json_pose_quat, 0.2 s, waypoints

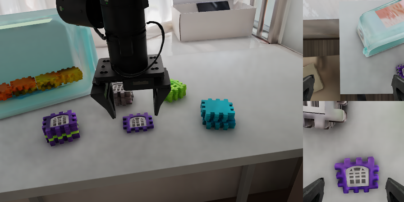R 249 12 29, 8 -1 -100, -4 -100 1, 69. L 272 363 313, 47 3 -88, 3 -100 -1, 90. Camera -101 6 251, 86 -6 -51, -9 -99 -4
{"right": {"position": [0.249, 0.012, 0.029], "rotation": [0.006, 0.999, -0.018, 0.042], "gripper": 0.069}, "left": {"position": [0.272, 0.363, 0.313], "rotation": [0.010, -0.970, -0.015, -0.241], "gripper": 0.090}}

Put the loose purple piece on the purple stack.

{"right": {"position": [0.247, 0.010, 0.020], "rotation": [0.005, 0.999, 0.007, 0.042], "gripper": 0.070}}
